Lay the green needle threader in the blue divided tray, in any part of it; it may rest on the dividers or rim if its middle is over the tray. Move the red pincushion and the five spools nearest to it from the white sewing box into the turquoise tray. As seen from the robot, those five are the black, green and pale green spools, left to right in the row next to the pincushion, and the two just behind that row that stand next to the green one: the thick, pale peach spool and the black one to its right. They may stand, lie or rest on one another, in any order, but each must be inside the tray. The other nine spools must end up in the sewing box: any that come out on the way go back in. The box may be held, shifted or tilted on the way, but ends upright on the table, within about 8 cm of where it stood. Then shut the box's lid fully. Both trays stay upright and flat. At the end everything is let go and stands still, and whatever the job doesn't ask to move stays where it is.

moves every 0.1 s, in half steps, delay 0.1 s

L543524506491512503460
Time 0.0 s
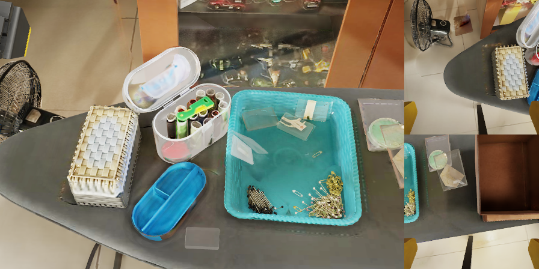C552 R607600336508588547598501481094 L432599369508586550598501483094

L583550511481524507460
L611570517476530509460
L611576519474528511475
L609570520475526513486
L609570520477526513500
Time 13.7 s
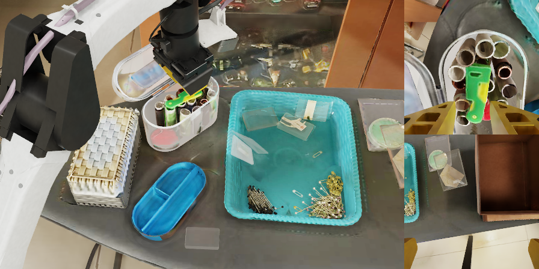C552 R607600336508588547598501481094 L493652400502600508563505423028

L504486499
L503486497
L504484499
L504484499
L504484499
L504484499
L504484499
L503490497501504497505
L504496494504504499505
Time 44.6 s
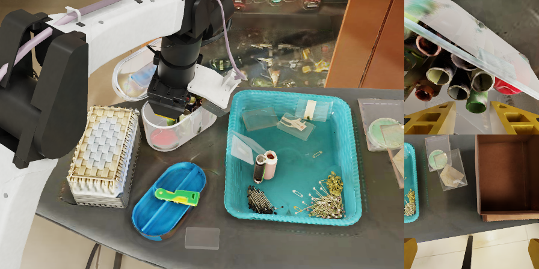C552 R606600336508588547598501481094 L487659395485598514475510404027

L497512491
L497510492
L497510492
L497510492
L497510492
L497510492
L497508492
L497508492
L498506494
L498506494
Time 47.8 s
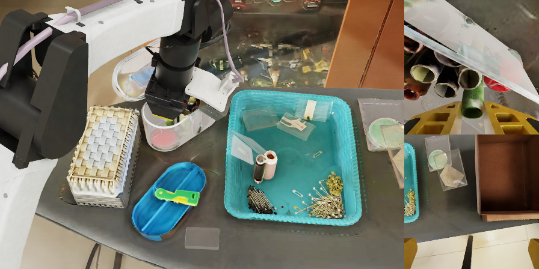C552 R606600336508588547598501481094 L486658393483598511475507403016

L510428516
L507430514
L511434513505502496500
L512442510505502496500
L540470494504514499500
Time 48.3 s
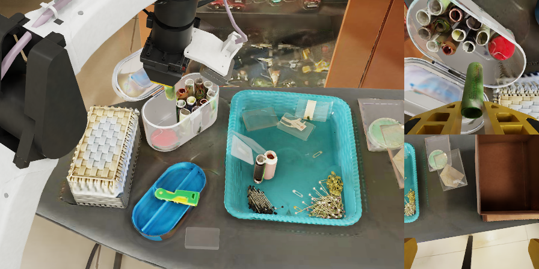C552 R606600336508588547598501481094 L486638394487598516476513404016

L568492477502526499500
L597518456499540503500
L616526443496550506500
L619532440496554506500
L619536442498554505500
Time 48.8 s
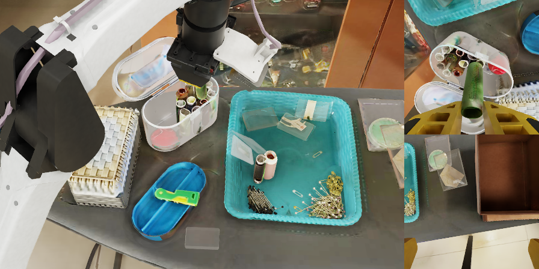C552 R606600336508588547598501481094 L502633386493597522459517411016

L615538441499554504500
L617536443503554501500
L620536444506554498500
L620536444508554497500
L598552454505546502500
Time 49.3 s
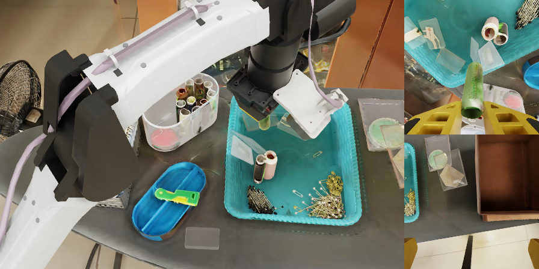C552 R606600336508588547598501481094 L526635373503597526432521430016

L577566466500538506500
L543590482495524515500
L521606494490516520500
L509606501489510521500
L504604501489508521500
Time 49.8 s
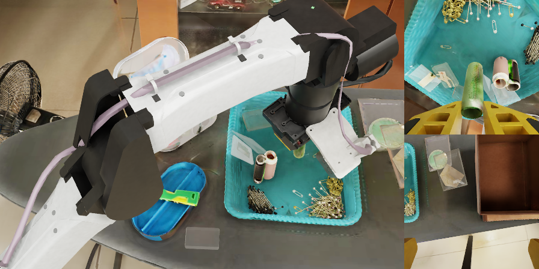C552 R606600336508588547598501481094 L537645367505597525420519443016

L504586501491506516500
L504570501493506511500
L504548501496506508500
L500544500495504508500
L497542497495504510500
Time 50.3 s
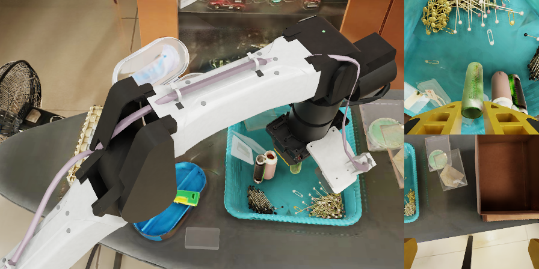C552 R606600336508588547598501481094 L538655367501598522419513443016

L497542497495504508500
L497540499495504508500
L497540497495504510500
L497536499495504508500
L499536498496504508500
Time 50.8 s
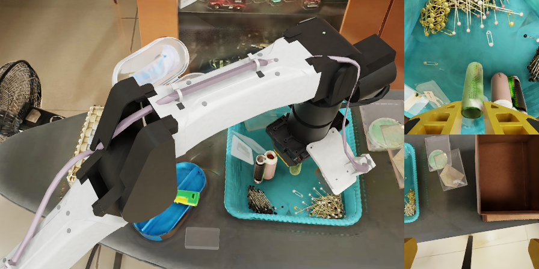C552 R606600336508588547598501481094 L538655367500598521419513443016

L500534500496504508500
L497536499496504508500
L497534499496504508500
L497536499495504508500
L497534499496504508500
L499534498496506508500
L497534499496504508500
L497534499496504508500
L497534499497504510500
L497534499497504510500
L497534499496504508500
L500534500496504508500
L497534499496504508500
L498534501496504508500
L497534499496504508500
L497534499496504508500
L497534499496504508500
L497534499496504508500
L497534499496504508500
L497534499497504510500
L497534499497504510500
L497532499496504508500
L501524502498504505500
L498526501498504505500
L498532501498504505500
L497538499498504505500
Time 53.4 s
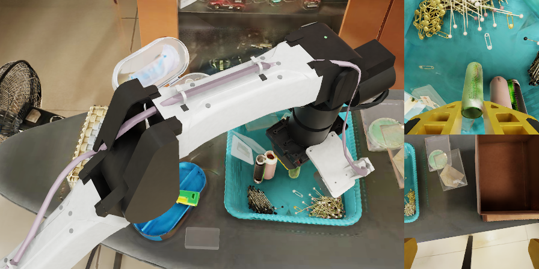C552 R606600336508588547598501481094 L538658367499598520419511443016

L497532497498504505500
L497526497498504505500
L500500500500500500500
hold
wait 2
L500500500500500500514
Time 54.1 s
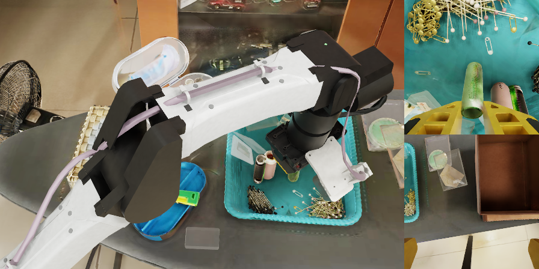C552 R606600336508588547598501481094 L538660367499598520418511443016

L500500500500500500510
L500500500500500500505
hold
hold
hold
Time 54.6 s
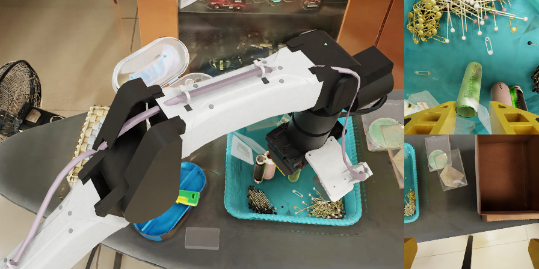C552 R606600336508588547598501481094 L538660367499598520418511443026

hold
L500478500501500497500
L500454500502500495500
L501434504505500492500
L507418508510500486500
L480422522505492485500
L452426537500482487500
L418436555491472493500
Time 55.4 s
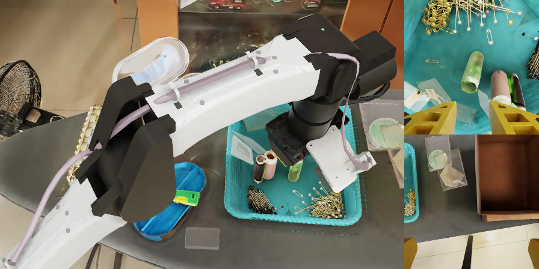C552 R606600336508588547598501481094 L537652367502598521419514443026

L392456571486462497500
L389472574483460495500
L391474569485460493500
L392474560488460490500
L391478558489460487500
